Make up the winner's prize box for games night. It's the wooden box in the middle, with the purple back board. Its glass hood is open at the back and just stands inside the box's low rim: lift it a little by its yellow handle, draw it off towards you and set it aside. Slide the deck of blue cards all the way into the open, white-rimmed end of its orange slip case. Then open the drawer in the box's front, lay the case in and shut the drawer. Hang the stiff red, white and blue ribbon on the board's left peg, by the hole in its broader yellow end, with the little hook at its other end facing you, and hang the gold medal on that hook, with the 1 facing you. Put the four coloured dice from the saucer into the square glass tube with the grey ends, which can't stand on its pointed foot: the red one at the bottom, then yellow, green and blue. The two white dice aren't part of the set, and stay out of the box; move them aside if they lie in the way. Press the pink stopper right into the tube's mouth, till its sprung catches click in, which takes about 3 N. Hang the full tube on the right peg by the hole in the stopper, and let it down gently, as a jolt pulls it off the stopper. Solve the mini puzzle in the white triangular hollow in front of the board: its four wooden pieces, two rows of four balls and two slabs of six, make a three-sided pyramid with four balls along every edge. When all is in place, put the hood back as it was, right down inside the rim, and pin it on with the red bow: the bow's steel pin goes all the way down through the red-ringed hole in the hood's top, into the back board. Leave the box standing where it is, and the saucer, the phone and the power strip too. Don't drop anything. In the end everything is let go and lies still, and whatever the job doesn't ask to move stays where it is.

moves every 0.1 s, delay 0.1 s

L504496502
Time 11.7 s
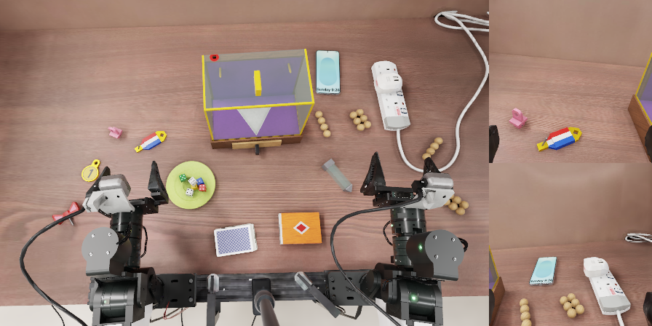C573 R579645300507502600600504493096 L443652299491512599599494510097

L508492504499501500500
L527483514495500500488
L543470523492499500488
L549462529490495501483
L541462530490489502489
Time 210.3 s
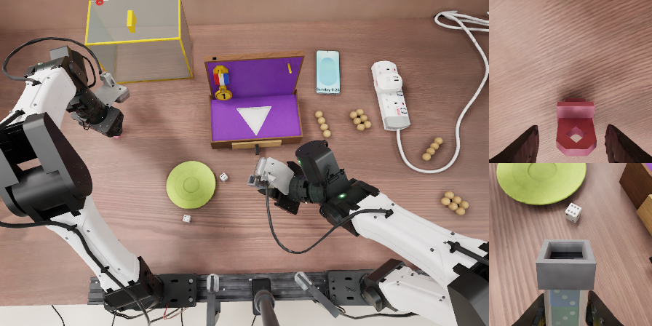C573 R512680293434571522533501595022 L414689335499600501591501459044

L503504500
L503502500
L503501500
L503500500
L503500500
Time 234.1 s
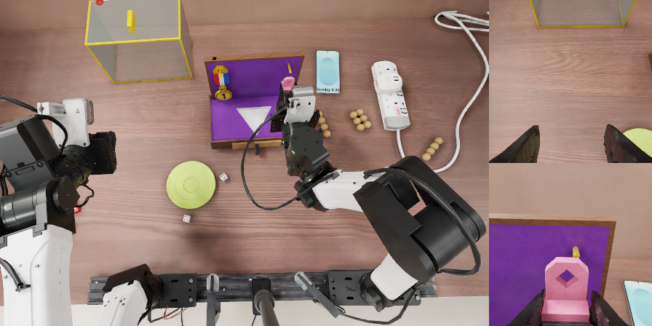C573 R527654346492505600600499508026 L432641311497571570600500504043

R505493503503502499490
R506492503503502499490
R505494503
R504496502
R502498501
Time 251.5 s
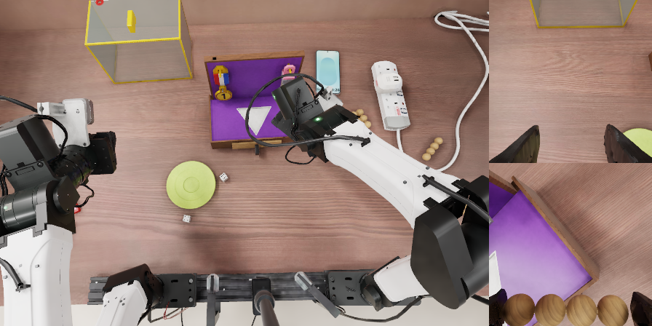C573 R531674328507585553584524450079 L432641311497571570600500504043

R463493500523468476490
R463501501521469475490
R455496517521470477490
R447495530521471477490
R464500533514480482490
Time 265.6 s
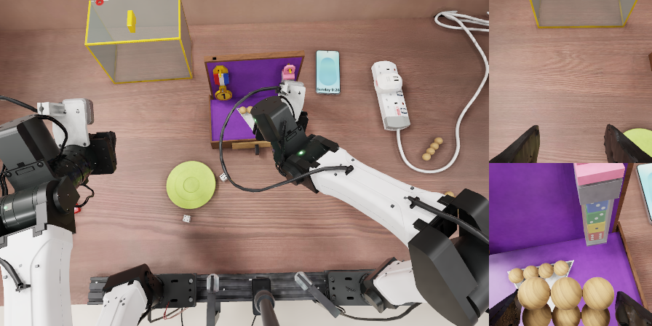C573 R518666335496563578599512496059 L432641311497571570600500504043

R479521511508494489490
R491509523507499495490
R499508524504501497490
R498510522503500498490
R500503517
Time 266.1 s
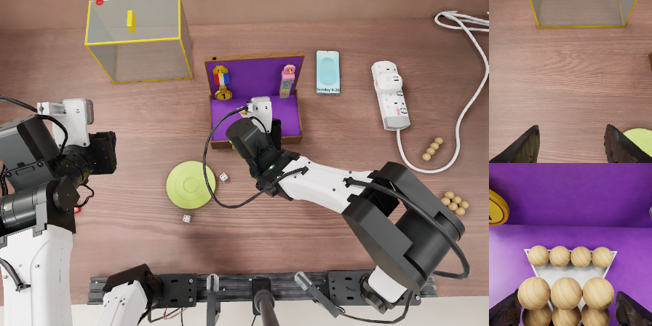C573 R509680337495559581600498508059 L432641311497571570600500504043

R500495514503501501490
R500492511502501502490
R500492511502501502490
R500492511502501502490
R500492511502501502490
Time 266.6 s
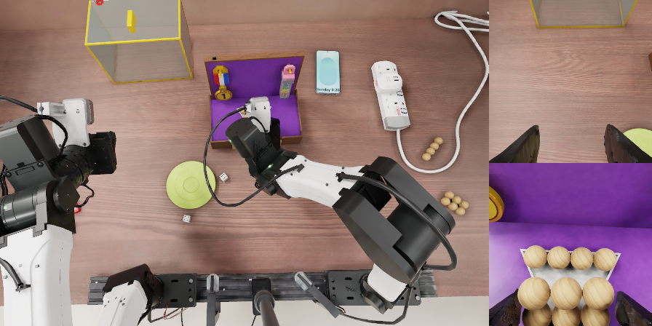C573 R509681338495558581600497508059 L432641311497571570600500504043

R499493509502501502490
R497493506
R497495503
R499497502
hold
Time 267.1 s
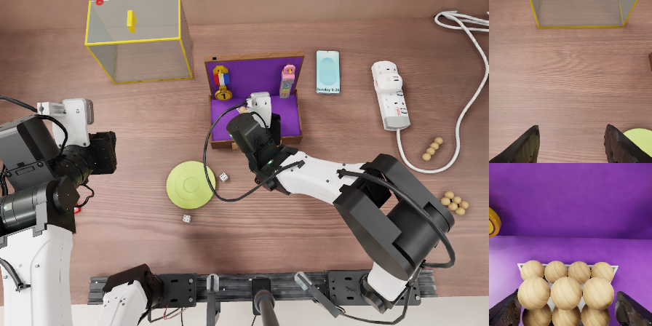C573 R509680340496557582600498507059 L432641311497571570600500504043

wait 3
R499500504
R500502507501501501490
R500503506
R501506504
R501506505
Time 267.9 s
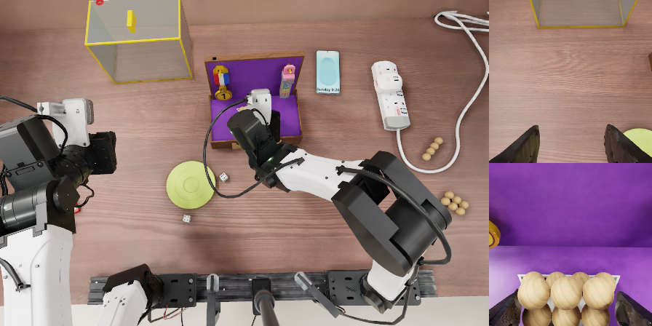C573 R509680342495556583600499506059 L432641311497571570600500504043

R501504506500501500490
R501506505
R500509504
R500508502
R501506500
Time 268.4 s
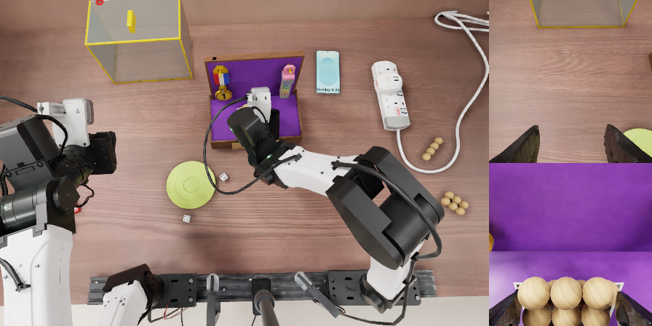C573 R509681344496555583600500505059 L432641311497571570600500504043

R501504500
R501504500
R501504500
R501504500
R501504500
R501504500
R500503500
hold
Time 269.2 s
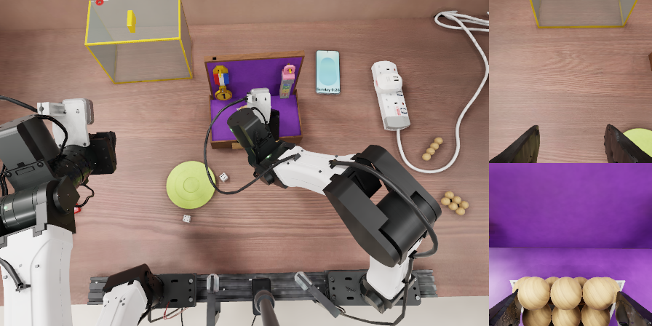C573 R509682344496556583600499505059 L432641311497571570600500504043

hold
hold
R500499500500500500527
R500500500500500500527
R500500499500500500517
hold
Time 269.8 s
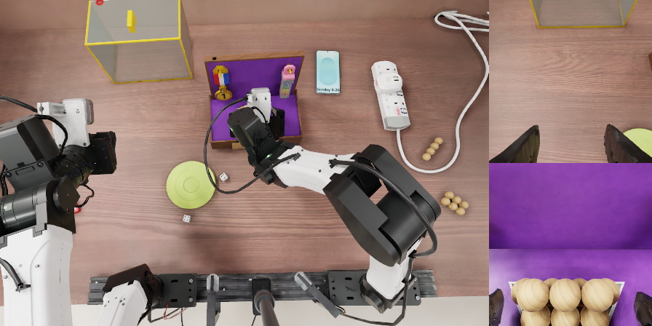C573 R509682345496556583600499505084 L432641311497571570600500504043

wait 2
R500494490
R499488481501499499500
R501481479
R500474478502500501500
R501477485502501502500
R505486488501503501500
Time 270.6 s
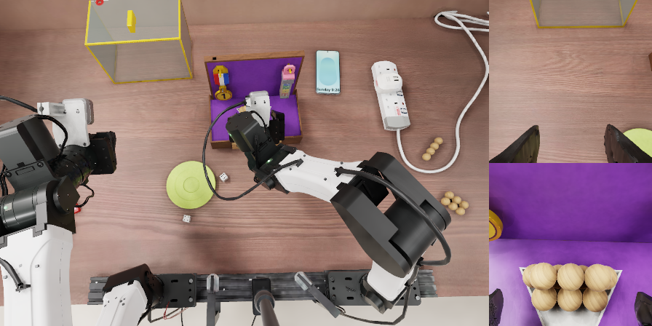C573 R508678341494555583600499507084 L432641311497571570600500504043

R506495490
R505496491
R504495492
R504495492
R504495492
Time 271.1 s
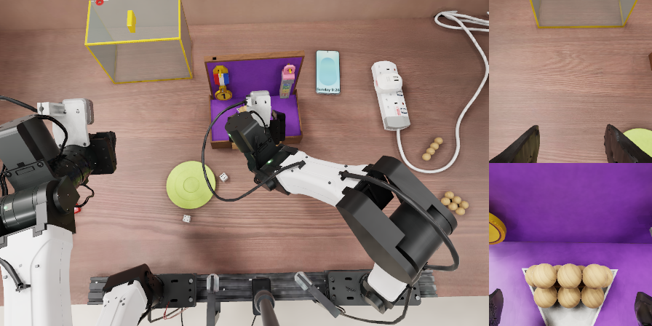C573 R509678340496556583600498506084 L432641311497571570600500504043

R503494494
R502494497
R501497498
hold
hold
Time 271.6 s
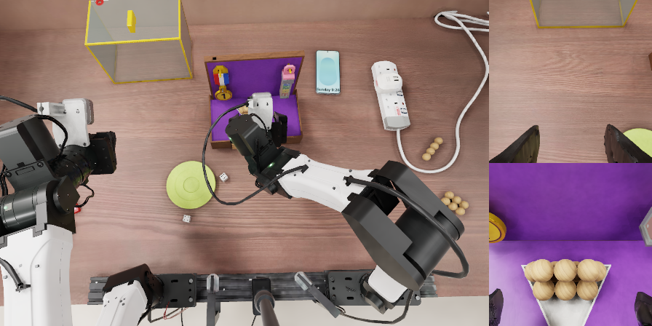C573 R509676338497555583600499504084 L432641311497571570600500504043

hold
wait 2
R500500497
R500499493
R502496476
R504492461500499501500
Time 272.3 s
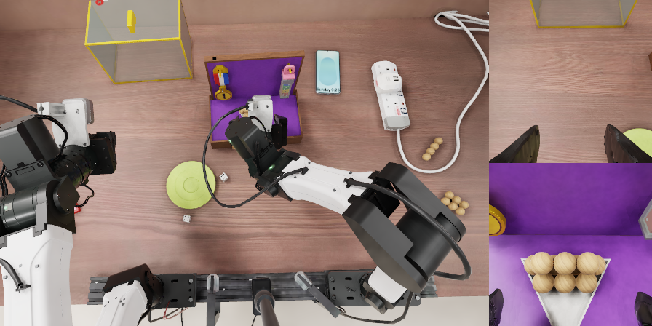C573 R510676335497556583600498505084 L432641311497571570600500504043

R522492461497498500500
R540494469494497499500
R557499476489493496496
R565503480486489495500
R566504480484484493494
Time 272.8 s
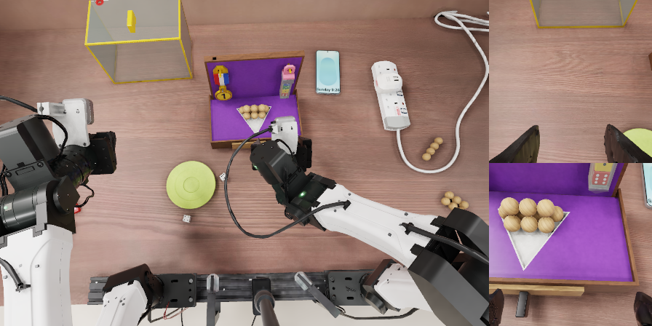C573 R529673319497564577600495508081 L432641311497571570600500504043

R561505478483479493500
R557498482484476494495
R553491487486474495500
R553492486487472494494
R553492487488470494500
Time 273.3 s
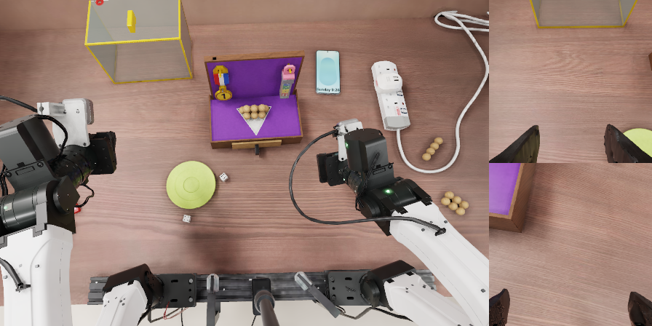C573 R563674309497583556597489521073 L432641311497571570600500504043

R554495488487469496495
R556500489486469497500
R559501490486468497495
R563499491489468496500
R568497492491469495494
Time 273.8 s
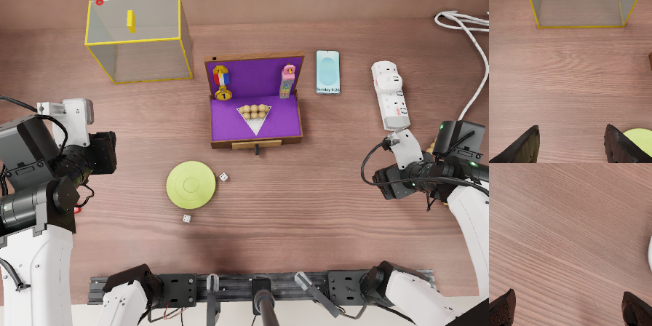C573 R592676298491596527590496544066 L432641311497571570600500504043

R573499490491470493500
R575503487489471493500
R578507485488472492500
R571514483488475493500
R562520480487477495500
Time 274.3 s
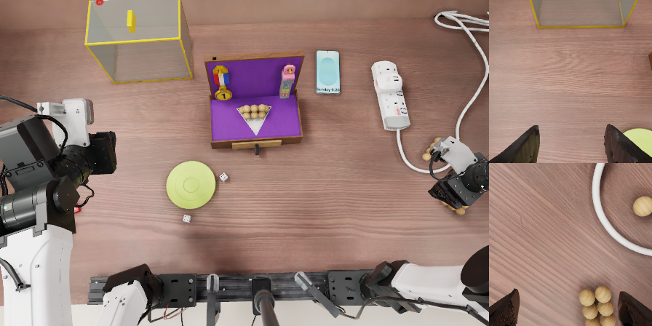C573 R622677291494600508575499566062 L432641311497571570600500504043

R541524485490481496500
R527527493495484495500
R515519499499489497500
R505515496498493501500
R501512495498496503500
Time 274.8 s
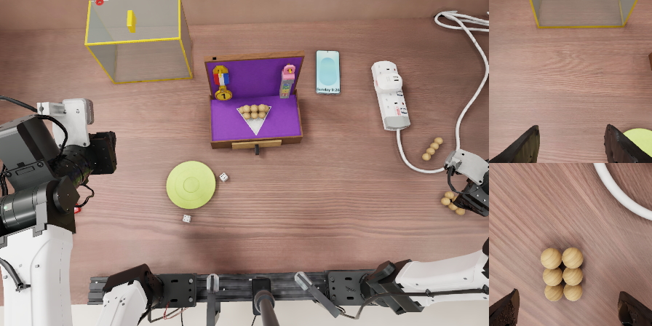C573 R633682288501600501564499577062 L432641311497571570600500504043

R501512497498498503500
R501511497499499503500
R501511498499499503500
R500509498499499503500
R499505500
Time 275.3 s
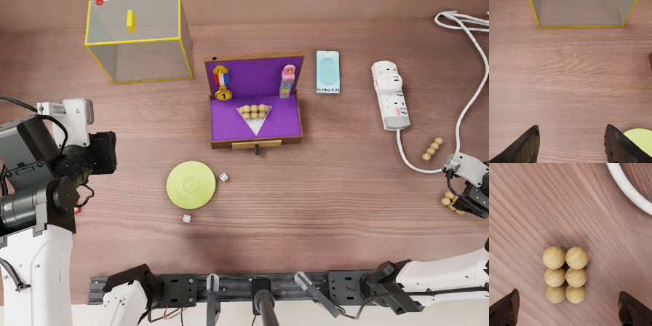C573 R633685287499600498562502578062 L432641311497571570600500504043

R500502501
hold
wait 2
R500503502
R500506502502500500500
R499512501
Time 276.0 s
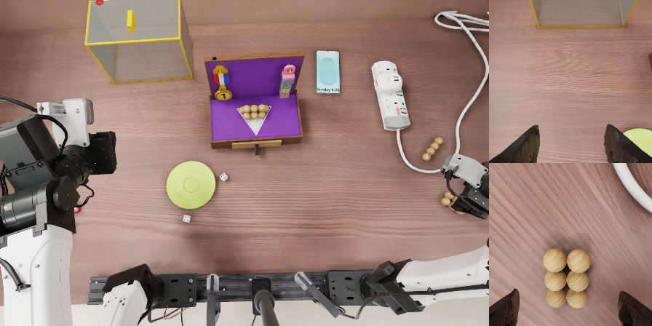C573 R634686287500600499562501579062 L432641311497571570600500504043

R496515498
R495515497501499501500
R496512498
R496507498
R496507499
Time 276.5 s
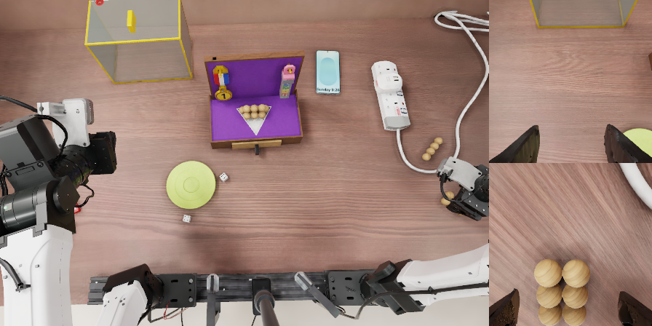C573 R634691287501600500561499579062 L432641311497571570600500504043

R496508499
R496510499
R496510499
R496507499
R496504499
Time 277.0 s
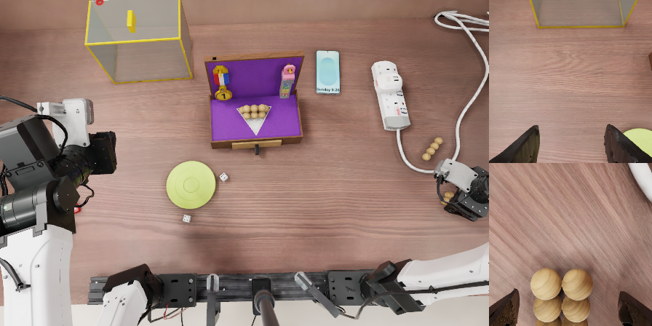C573 R633694287501600500561499579062 L432641311497571570600500504043

R497502500
R497502500
R498501500
hold
hold
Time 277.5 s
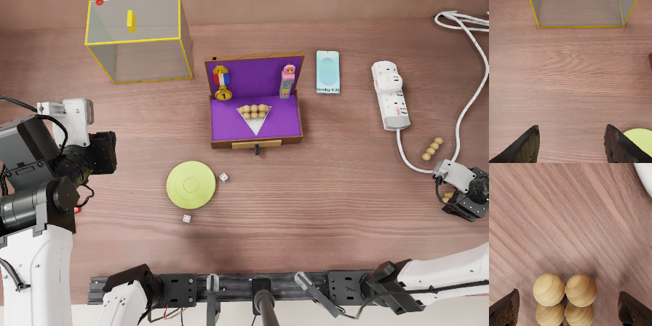C573 R633694287500600501561500579062 L432641311497571570600500504043

hold
R499500500500500500469
R500500500500500500469
R500500500500500500486
R500500500500500500493
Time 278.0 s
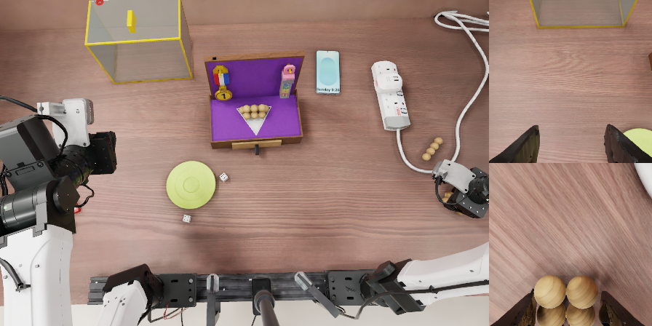C573 R633694287500600501561500579039 L432641311497571570600500504043

R500500500500500500493
R500500500500500500493
R506486505502500497490
R511471510505500494490
R505458515506500494490
R497446518507499495490
R471450520509502498490
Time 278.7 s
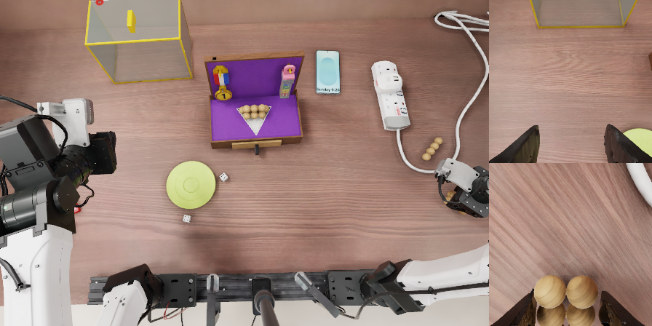C573 R632688287500600501561499579039 L432641311497571570600500504043

R446459522510506502490
R430465523512510506490
R426469522513514508490
R427474527517518509504
R426478529520520511500
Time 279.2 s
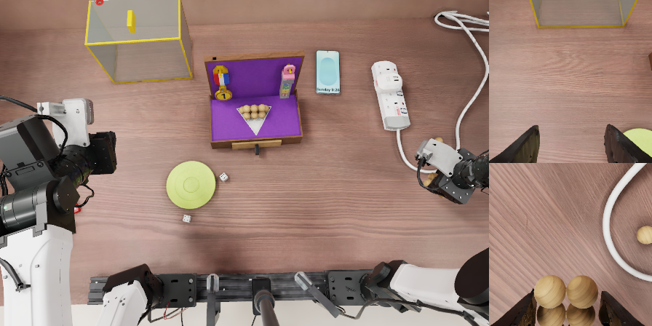C573 R607675296496599516564491576039 L432641311497571570600500504043

R424485528521523514490
R422487527520524517490
R422489524518525519490
R424490523518527519490
R426490521517528520490
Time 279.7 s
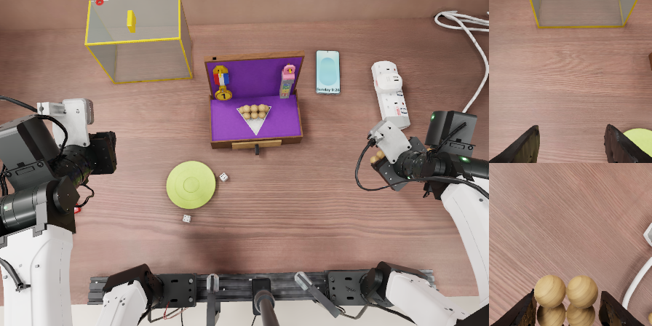C573 R574671309487588546578480559039 L432641311497571570600500504043

R429490519515529520490
R434498519512530518490
R439506519510532516504
R439501524511532515490
R439489530514531515493
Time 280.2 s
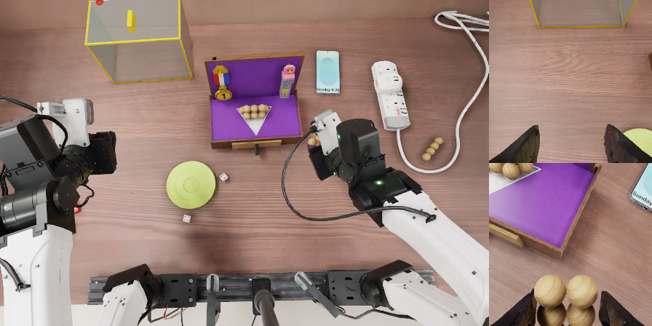C573 R539673318480574565591490539039 L432641311497571570600500504043

R439476534516529514493
R437467538518527514493
R445471535516523512490
R452476533514520510490
R475486533511517507490
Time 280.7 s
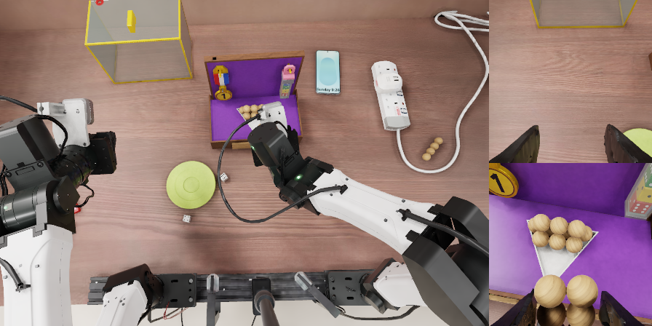C573 R512672328488563577598496518039 L432641311497571570600500504043

R491494533509515505490
R502504528506511502504
R502511523503507501500
R503503518503505502490
R501493513504504502490
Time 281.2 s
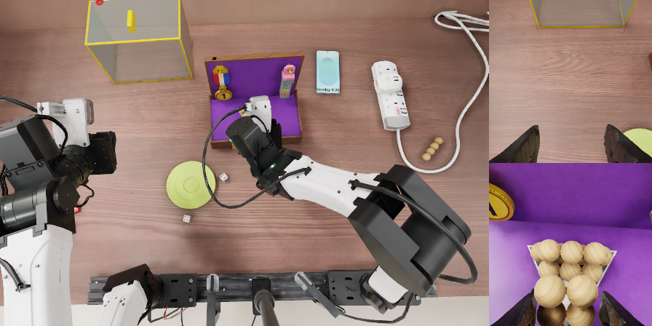C573 R509678336494560580600498510039 L432641311497571570600500504043

R500492509503503502490
R500492508503503502490
R500492508503503502490
R500492508503503501504
R500492507503503501500
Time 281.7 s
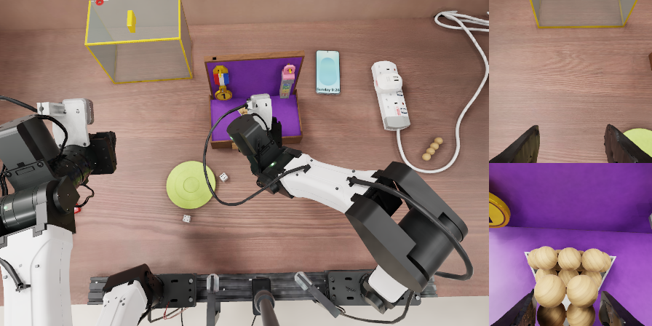C573 R509678337494559580600498509038 L432641311497571570600500504043

R500492505502502501490
R500493503
R500495502
R500497501
R501498500501501500504
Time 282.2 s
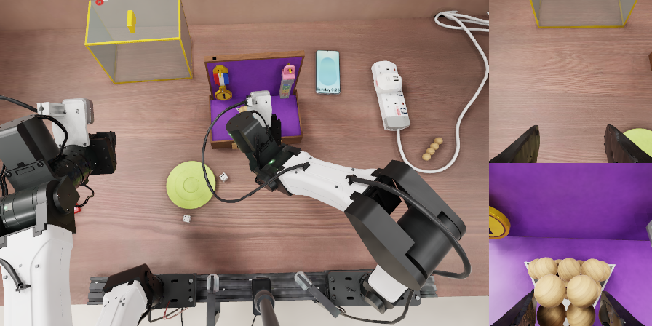C573 R509676338495558581600498507038 L432641311497571570600500504043

R500498500500500500490
R500499499500500500493
R499499499500500500494
R499499499500500500493
hold
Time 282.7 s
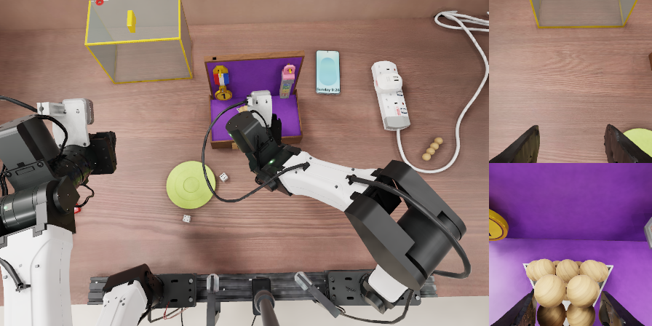C573 R509676339496558582600498506039 L432641311497571570600500504043

hold
R500500503502500500490
R500500507503501500490
R500501506
R501506507502501499490
R501508508502500499504
R501508508
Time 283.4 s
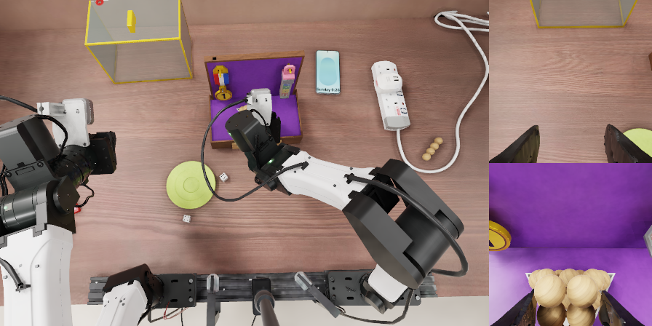C573 R508675341495554584600501505038 L432641311497571570600500504043

R502510507500500498490
R501510507
R501509505
R501508503
R501505502
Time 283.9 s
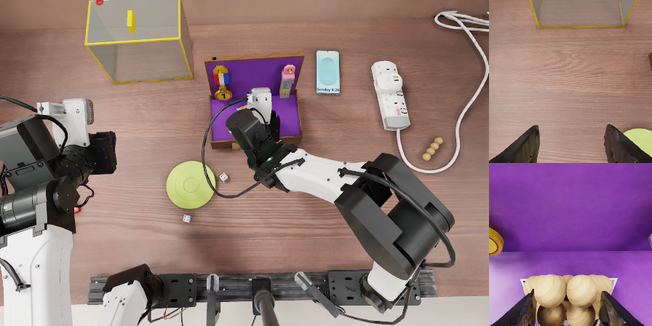C573 R509677342496554584600500504038 L432641311497571570600500504043

R501505502
R501505502
R501505502
R501505501500499499504
R500503501
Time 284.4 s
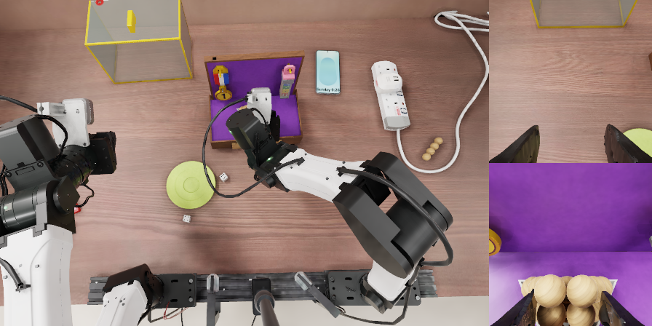C573 R509678343496554584600499505038 L432641311497571570600500504043

R500502500500499500490
R500502500
R500502500
R500503500500500501504
R500503500500500501490
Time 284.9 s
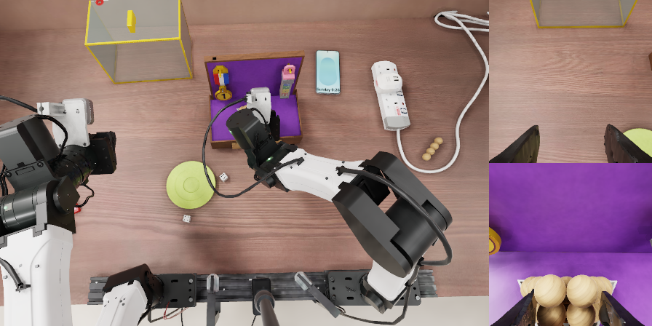C573 R509678343496554584600498505038 L432641311497571570600500504043

R500503500500500501493
R500503500500500501493
R500503499500500501493
R500503499
R500502500499500501527
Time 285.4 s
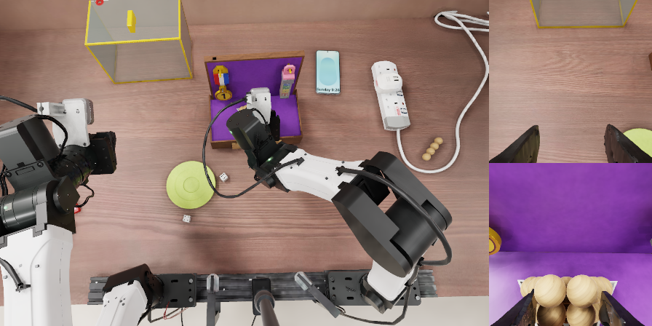C573 R509678343496553584600498506038 L432641311497571570600500504043

R500502500499500501527
R500503498499500500516
R499502498
R499501498
R499501498
R498495489499499500500
R497490480499497500500
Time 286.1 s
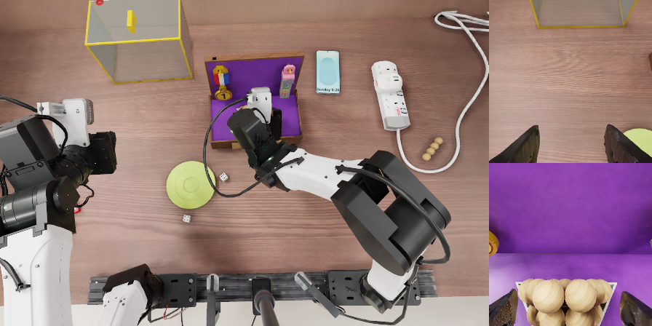C573 R509678343496554584600499505065 L432641311497571570600500504043

R499482478
R496472479502498503500
R498474486503501503500
R503484490502503502500
R505492492501503500500
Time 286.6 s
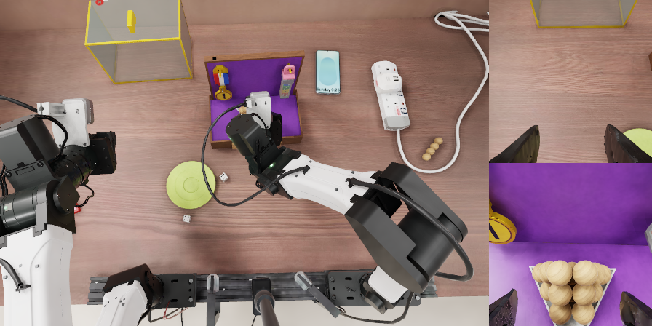C573 R508675338494555583600499507065 L432641311497571570600500504043

R505492494
R504491495
R503491495
R503491495
R502491496
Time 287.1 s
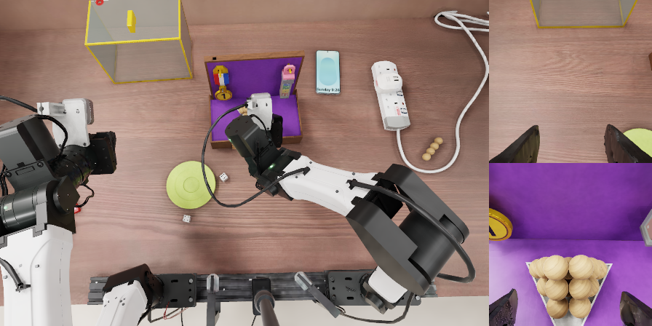C573 R509674337496555583600499506065 L432641311497571570600500504043

R502493498
R501498499
hold
hold
hold
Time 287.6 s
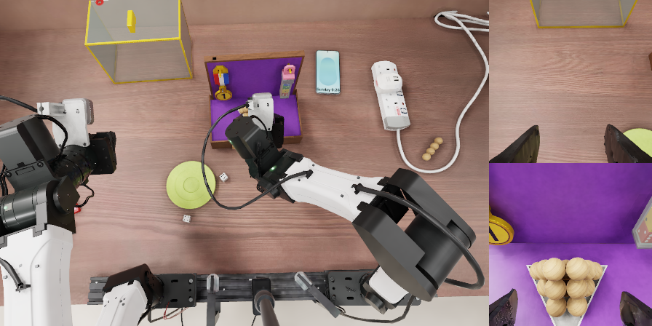C573 R509672336496554584600499505065 L432641311497571570600500504043

R500500496
R500500493
R503496477
R506491464500501501500
R529492469495506504500
R550494484491511507500
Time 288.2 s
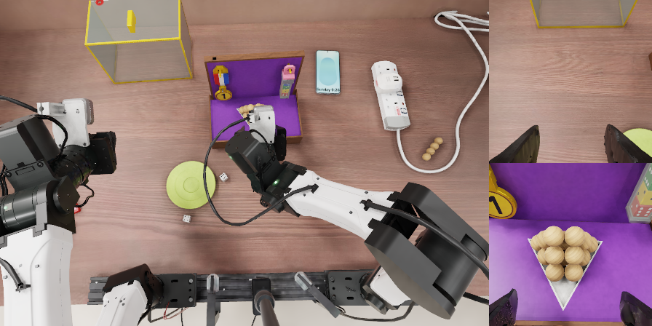C573 R512672325497557582600497506065 L432641311497571570600500504043

R568499496487515509494
R574503501484515511494
R569500506484513513493
R563494509485511515500
R562496508484510515494
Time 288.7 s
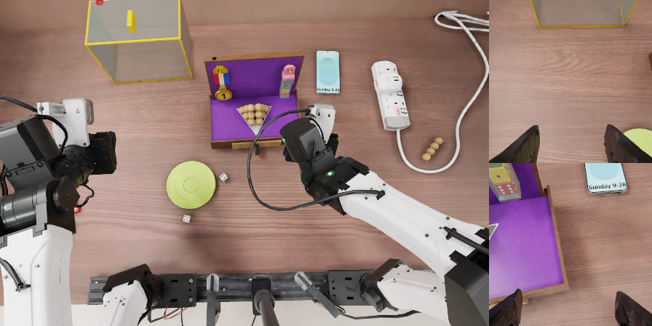C573 R546671323511573567598504480056 L432641311497571570600500504044

R562497507484509514500
R562503508482507513494
R563510507481506513500
R564510509481505513495
R565510508482505512500
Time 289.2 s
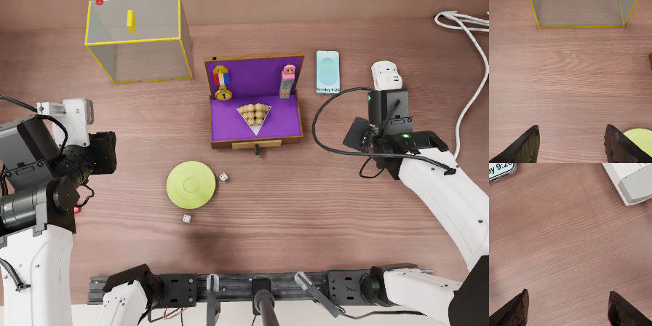C573 R580675321514591539589506454048 L432641311497571570600500504044

R566505510485505512494
R568504511486505512495
R571508510486506511500
R573511511486507511500
R568517507486506510500
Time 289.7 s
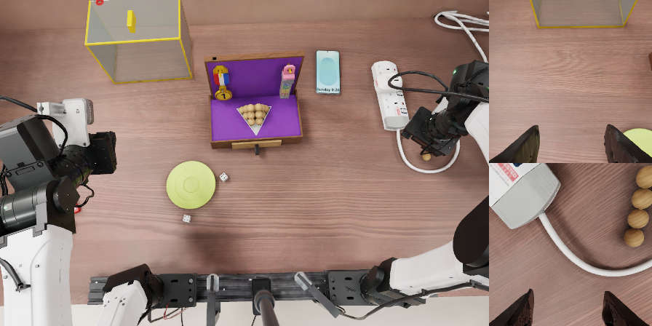C573 R611677320506599511578502437042 L432641311497571570600500504044

R563523503487506509500
R540526504493502505500
R523526508
R510517508501497501500
R506511509502497501500
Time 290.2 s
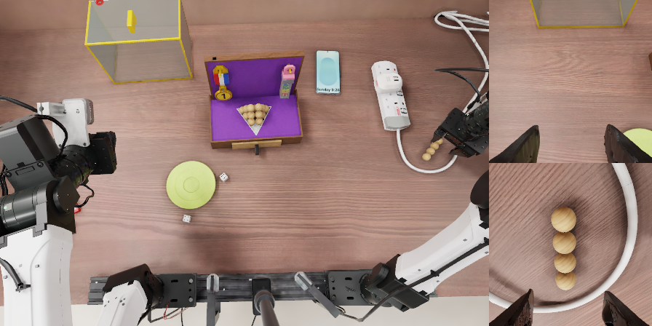C573 R626684319499600498573499431042 L432641311497571570600500504044

R505508507
R505508506
R505508506
R504508506
R503507505
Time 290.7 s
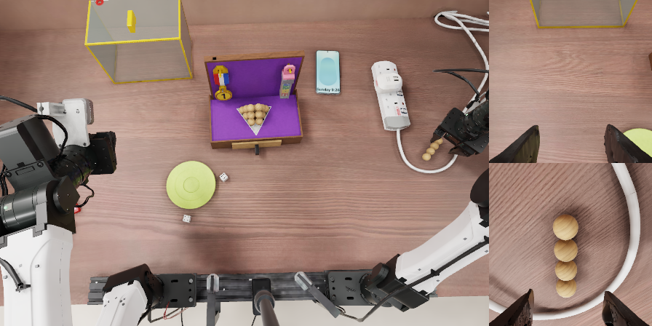C573 R627685320500600498574499432042 L432641311497571570600500504043

R501503505
R501500504
R501500502
hold
hold
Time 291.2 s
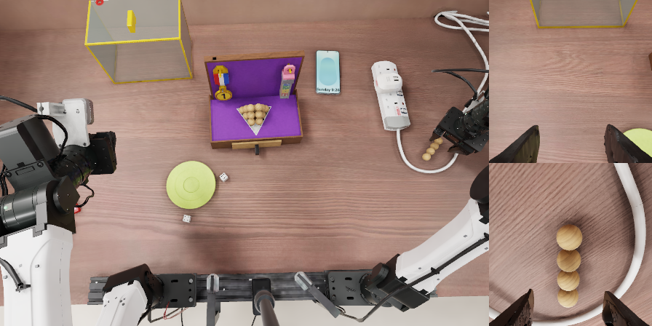C573 R627686321499600499575500434042 L432641311497571570600500504044

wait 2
R498507495498501501500
R496513492
R495515490497501502500
R494517489497500502500
R497516493
